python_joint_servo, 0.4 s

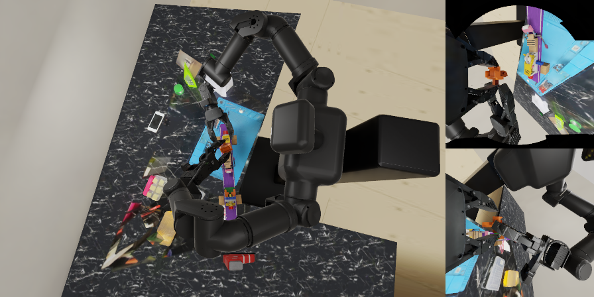R joints 80 -132 -46 -103 -79 -18 62, 290 -8 272, -53 81 -25, 84 46 -30, 67. L joints 52 159 16 -103 -149 57 6, 276 13 263, -40 -72 -57, 56 -68 47, 53. Camera 245 211 1259, 4 -19 -98, -98 -21 0
right.servo_j([1.399, -2.307, -0.811, -1.791, -1.376, -0.314, 1.085])
right.gripper.move(0.067)
left.servo_j([0.907, 2.777, 0.275, -1.800, -2.603, 0.998, 0.102])
left.gripper.move(0.053)

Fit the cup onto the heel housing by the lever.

right.servo_j([1.407, -2.322, -0.811, -1.811, -1.369, -0.312, 1.051])
left.gripper.move(0.046)
